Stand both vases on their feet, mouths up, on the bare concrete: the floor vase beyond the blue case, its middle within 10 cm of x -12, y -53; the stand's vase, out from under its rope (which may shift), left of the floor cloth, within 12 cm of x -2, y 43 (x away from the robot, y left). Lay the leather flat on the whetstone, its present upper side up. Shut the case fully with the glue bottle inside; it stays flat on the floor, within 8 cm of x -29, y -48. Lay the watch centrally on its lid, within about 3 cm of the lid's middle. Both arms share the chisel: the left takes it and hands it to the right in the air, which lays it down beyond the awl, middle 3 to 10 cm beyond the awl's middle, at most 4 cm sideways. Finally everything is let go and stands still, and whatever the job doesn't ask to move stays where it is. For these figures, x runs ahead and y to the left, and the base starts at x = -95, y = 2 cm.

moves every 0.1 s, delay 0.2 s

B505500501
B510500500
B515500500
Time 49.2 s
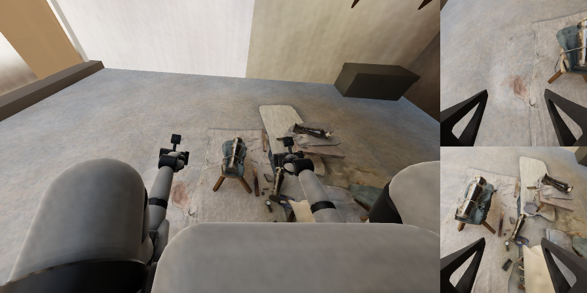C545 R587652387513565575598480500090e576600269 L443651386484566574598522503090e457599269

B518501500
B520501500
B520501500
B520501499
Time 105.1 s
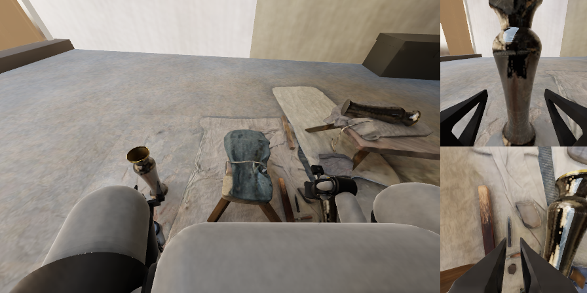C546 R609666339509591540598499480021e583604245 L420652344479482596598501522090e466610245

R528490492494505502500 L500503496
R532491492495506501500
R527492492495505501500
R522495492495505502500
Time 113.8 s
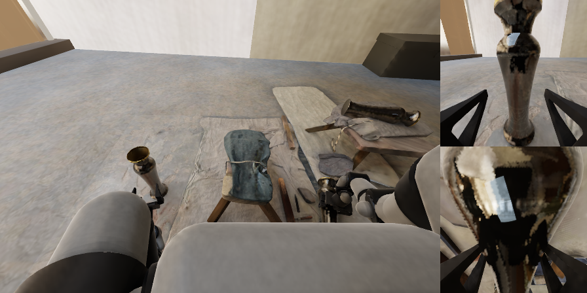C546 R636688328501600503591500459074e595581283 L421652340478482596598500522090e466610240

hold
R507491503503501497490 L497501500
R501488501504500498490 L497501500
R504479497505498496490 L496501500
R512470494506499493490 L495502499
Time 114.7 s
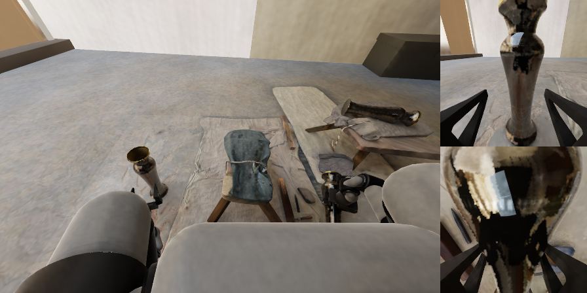C546 R635675328507599514592499460074e602590258 L419652340478482596598500522090e465610241

R508474508510502495490 L495501499
R510477508511502494490 L495501500
R512473507515504492490 L494501500
R517466511519505490490e479517478 L492500499
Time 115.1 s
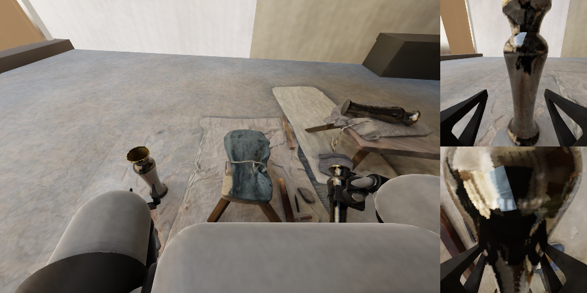C546 R636666328513596525591498459074e598595249 L417652340478482596597500522090e464609241

R517465513519505491490e476517484 L492499499
R515468515520504491490 L493501499
R514471514520504491490 L492501499
R519473513519505489490 L495500499
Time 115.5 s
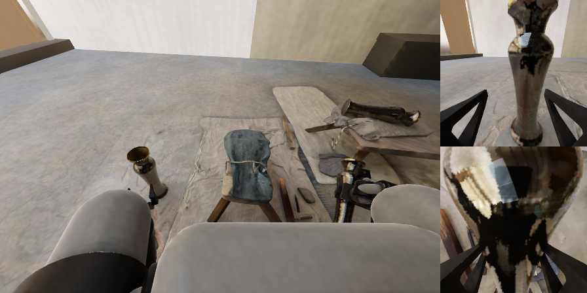C546 R640656330525587543588497453074e591600241 L414652339478482596598499522090e463609241

R522473513519506488490e476513497 L498500500
R522474514519506488490e473513502 L500501500
R521476516519506488490
R520478516518506488490
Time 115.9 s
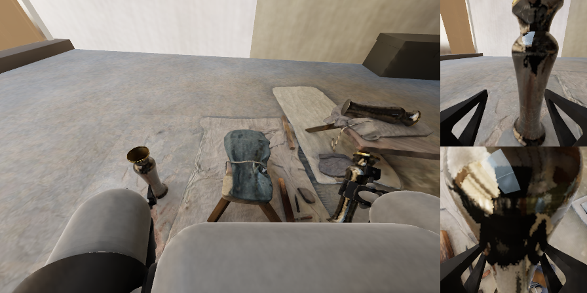C546 R646649333539571558585496447074e584604236 L413652339478483596597500522090e462609242

R521479514518506487490
R521480513518507487490e481508513
R522478512518507487490e480507519
R520479515519506487490
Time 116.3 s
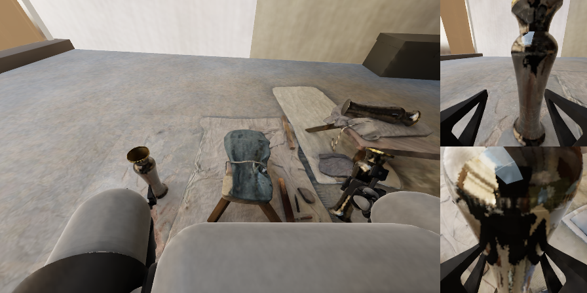C546 R654644337556547568579496438074e576607239 L413652339479483596598500522090e462609242

R521479517519505486490
R518486517518505485490
R516492516517504485490e498497538
R515497514516504485490e505491547
